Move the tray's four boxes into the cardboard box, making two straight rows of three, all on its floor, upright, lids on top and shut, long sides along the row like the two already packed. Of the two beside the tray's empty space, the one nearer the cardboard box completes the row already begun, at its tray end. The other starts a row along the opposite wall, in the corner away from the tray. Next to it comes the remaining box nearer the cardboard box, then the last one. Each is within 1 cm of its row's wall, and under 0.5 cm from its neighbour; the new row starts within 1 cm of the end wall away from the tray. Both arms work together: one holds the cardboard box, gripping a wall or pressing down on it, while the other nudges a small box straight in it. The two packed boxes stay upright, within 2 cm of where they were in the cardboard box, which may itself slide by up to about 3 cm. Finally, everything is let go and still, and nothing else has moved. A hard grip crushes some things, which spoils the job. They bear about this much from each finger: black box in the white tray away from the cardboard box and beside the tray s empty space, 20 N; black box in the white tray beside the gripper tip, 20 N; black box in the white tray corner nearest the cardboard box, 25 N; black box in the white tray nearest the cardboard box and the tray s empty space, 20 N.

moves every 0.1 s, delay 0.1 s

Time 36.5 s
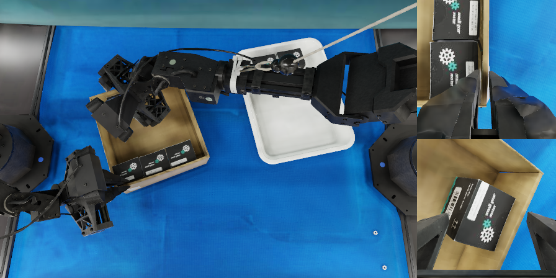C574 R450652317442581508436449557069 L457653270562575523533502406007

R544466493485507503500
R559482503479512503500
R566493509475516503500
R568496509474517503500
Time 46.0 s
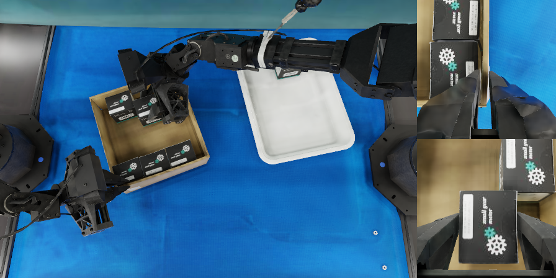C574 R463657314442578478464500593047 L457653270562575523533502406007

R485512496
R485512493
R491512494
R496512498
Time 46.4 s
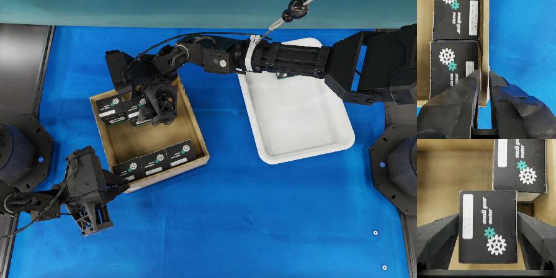C574 R457657313442578478465500594047 L457653270562575523533502406007

R499512499
R501512500
R502509499503498496514
R502506497507496495510
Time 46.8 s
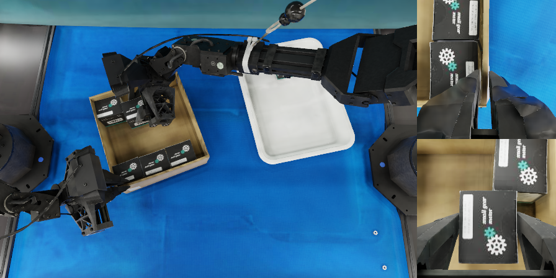C574 R456658313442579478465500594049 L457653270561575523533502406007

R500499497520488495518
R497494497532480496512
R496489493539475495508
R497486489542473493500
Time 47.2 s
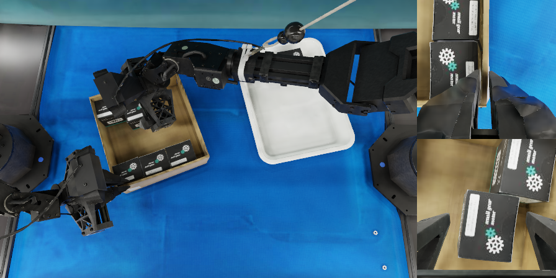C574 R456657312449586491450479584068 L457653270561575523533502406007

R498492492533479496500
R498497496524485499500
R500498503513492501500
R502496507506497501500
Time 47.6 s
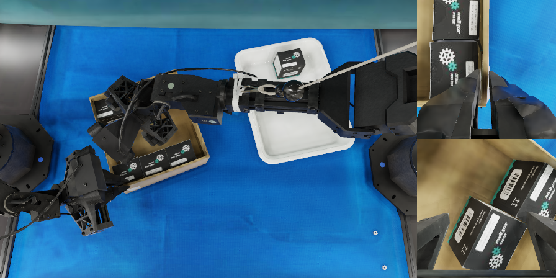C574 R455657307453588511431456558068 L457653270561575523533502406007

R502494506
R502493506
R502493505
R502493505
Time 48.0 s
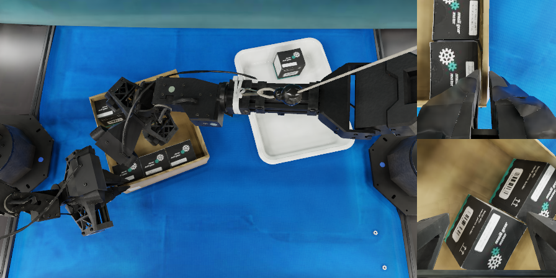C574 R455657308453587512430454555068 L457653270561575523533502406007

R501494505
R501497505
R501499504
R501499504
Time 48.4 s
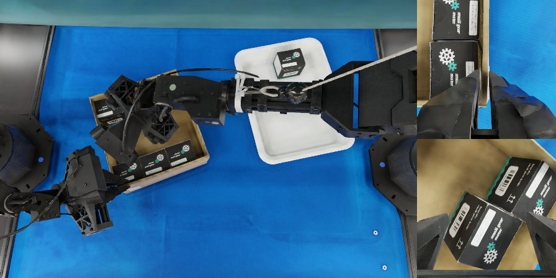C574 R455656309452587513430453555068 L457653270561575523533502406007

hold
hold
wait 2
R498499507499499502500
R495498514498498505500
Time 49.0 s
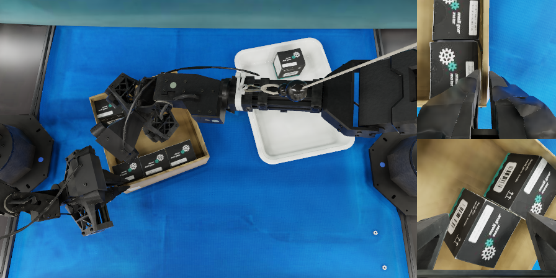C574 R455656309452587513430453555068 L457653270561575523533502406007

R494498520497498507500
R495499522496498508500
R494499518496498509500
R493499516495498510500
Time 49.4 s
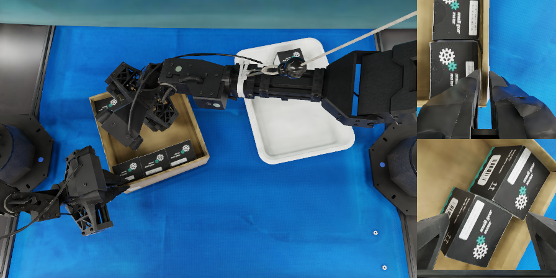C574 R453655315445583508432450553069 L457653270561575523533502406007

R492497511495498510500
R493498509495498509500
R495499505497500506500
R497500503498501503500
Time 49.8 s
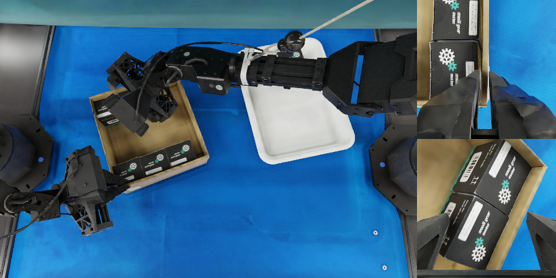C574 R451655318436577502435445552069 L457653270561575523533502406007

R499500504
R500500504
R500500504
R500500504
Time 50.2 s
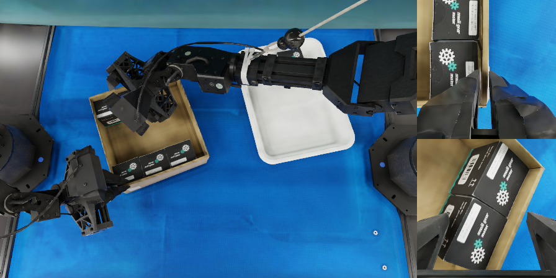C574 R451654318435576501436445553069 L457653270561575523533502406007

R500501504
R500500504
R500501504
R500501504
R500501503
R501501503
R500501503
R500501503
R500501502
R500501502
R500501502
R500501502
R500501502
R500501502
R500501502
R500500502
R500500502
R500500502
hold
R502502492502502495500
R504502483503504491500
R506501477505504489500
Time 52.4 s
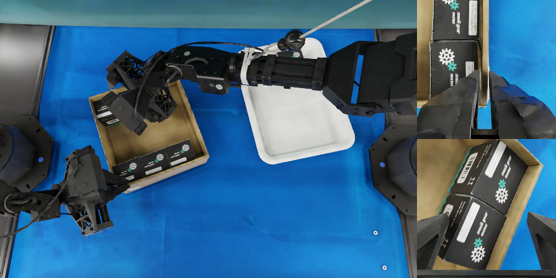C574 R451654319437578504437446555070 L457654270561575523533502406007

R505500468505502488500
R506489470503499492500
R506481471501496496500
R516468478498497499500
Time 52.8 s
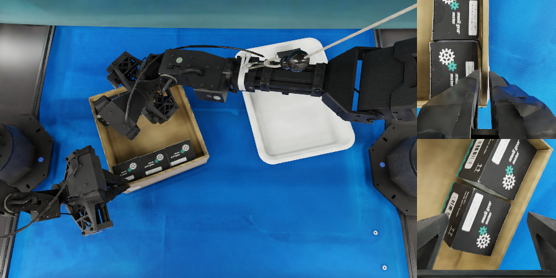C574 R454653319446584512435450557070 L457654270561575523533502406007

R525456484495499501500
R544467495488505502500
R560483505482511503500
R570496510478514503500
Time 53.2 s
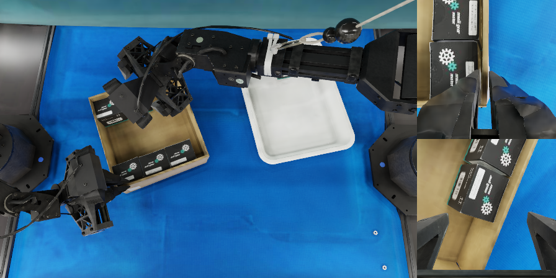C574 R465643320446584507438455564070 L457654270561575523533502406007

R572499510477515503500
R572501507476515503495
R571503505475515503495
R571504506474515504495
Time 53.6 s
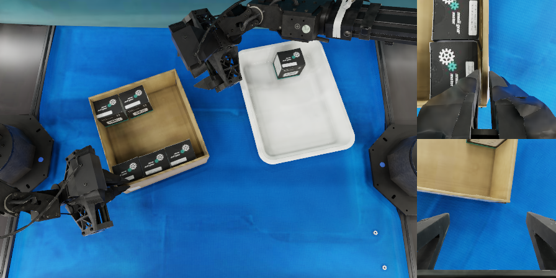C574 R491641331443582498457472586067 L457654270561575523533502406007

R571505507474515503500
R568506505478512503500
R565508503482508502500
R560512498488503501500
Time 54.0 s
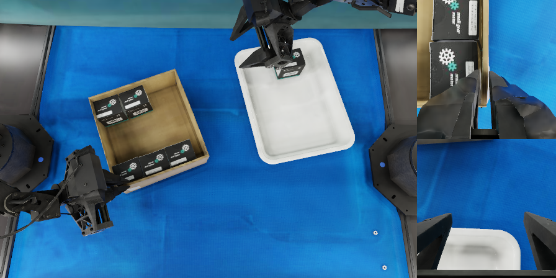C574 R517641341437577491477493597064 L457654270561575523533502406007

R557514495492499500500
R554516493494497500500
R551516493495496500500
R537513491495496500500
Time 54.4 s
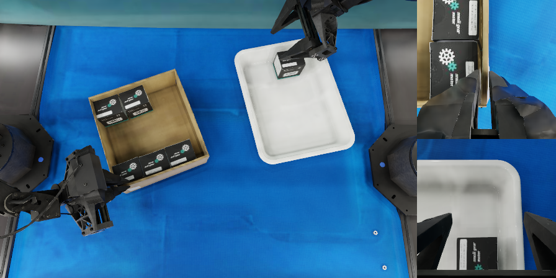C574 R539644347436576490481497598064 L457654270561575523533502406007

R523511488495496500500
R507509484496495499500
R498508481496495499500
R494506481496496500500
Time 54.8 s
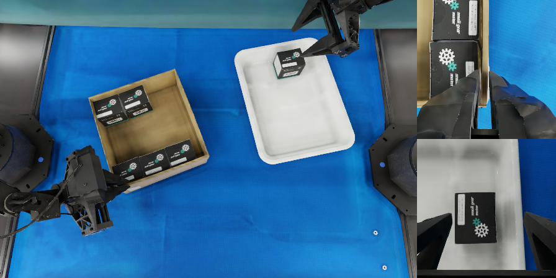C574 R549645350436576490482498598064 L457654270561575523533502406007

R493506481496496500500
R493507481496496500500
R493507482496496500500
R493505485497496500500
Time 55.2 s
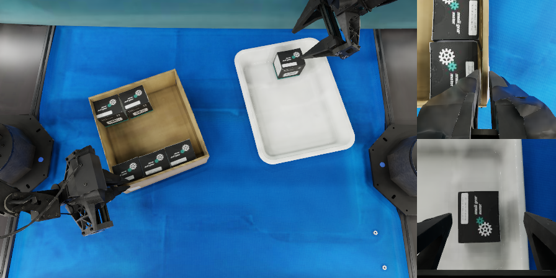C574 R549646348436576489482499598064 L457654270561575523533502406007

R494503489498497500500
R496502493
R499502497
hold
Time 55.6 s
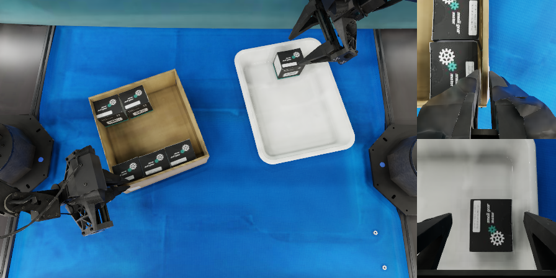C574 R548646345436576486479501598064 L457654270561575523533502406007

hold
hold
R499511501500500498500
R499521501500501496500
R498529501501501495500
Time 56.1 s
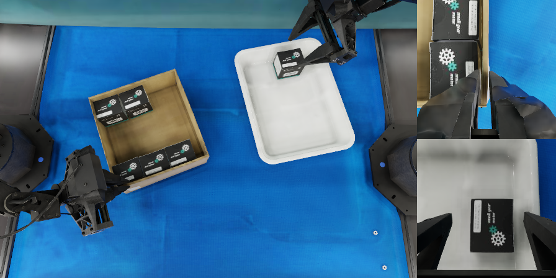C574 R547648345437576486479501598064 L457654270561575523533502406007

R498531501501500494500
R498527502501500495500
R499524502500500496500
R500515501
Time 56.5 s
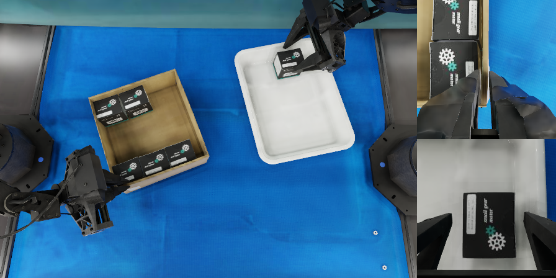C574 R547657346441580487480501598064 L457654270561575523533502406007

R500508500
R500504500500500499489
R500503500500500499489
R500503500500500499493
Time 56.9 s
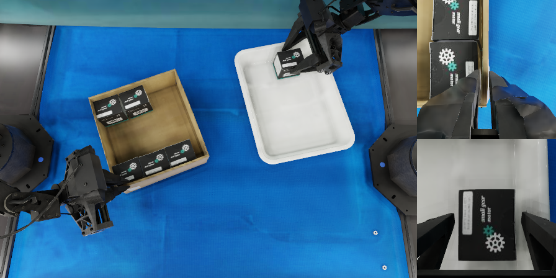C574 R547659346442581487480501598057 L457654270561575523533502406007

R500503500
hold
hold
hold
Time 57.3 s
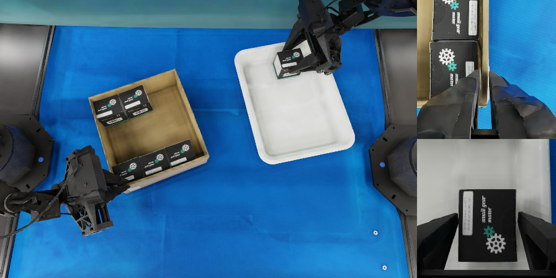C574 R547660346443581487479501598053 L457654270561575523533502406007

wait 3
R500499501500500500495
R500499501500500500495
R500499500500500500491
R500499500499500500491
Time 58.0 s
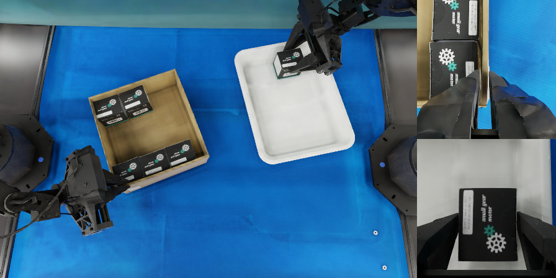C574 R547660346443581487479501598048 L457654270561575523533502406007

R498488503500500500491
R496476505500500500495
R493454507501500501495
R491434509502499502495
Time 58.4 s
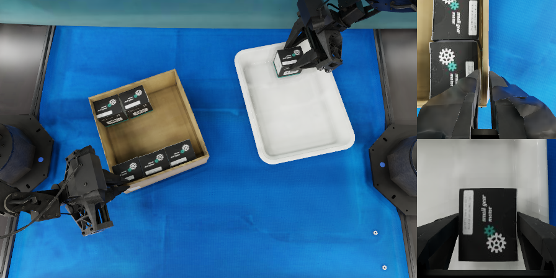C574 R546657347444581485480504598047 L457654270561575523533502406007

R483434504503498502506
R477443498503498501500
R457464484503496501500
R441480475503495501500
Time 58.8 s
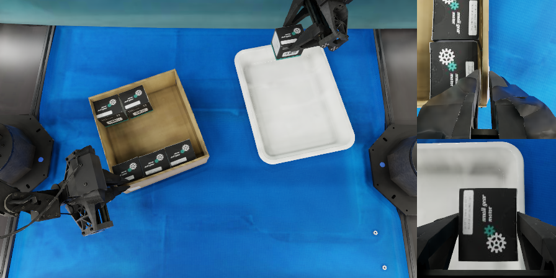C574 R540639347444581485480505598047 L457654270561575523533502406007

R429491468503494502500
R426499466502495501500
R426501467502495501500
R426501468502496501500
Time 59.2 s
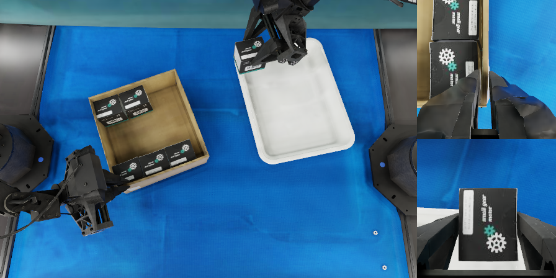C574 R516637335445582482474504596047 L457654270561575523533502406007

R425501468502495502500
R424500468502495502500
R430499470502496502500
R435498472502496502500
